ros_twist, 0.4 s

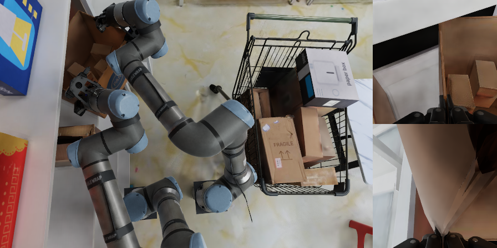R 739 259 1096, 41 71 -57, -87 50 1, 5. L 410 320 1097, 38 66 -64, 86 -51 -1, 5. Camera 74 3 1863, 26 -7 -96, -9 -99 5

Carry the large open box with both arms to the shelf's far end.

right_twist: {linear: {x: 0.009, y: 0.045, z: -0.005}, angular: {x: 0.01, y: 0.00, z: 0.11}}
right_gripper: {position: 0.000}
left_twist: {linear: {x: 0.001, y: 0.009, z: -0.005}, angular: {x: -0.01, y: 0.00, z: 0.10}}
left_gripper: {position: 0.000}
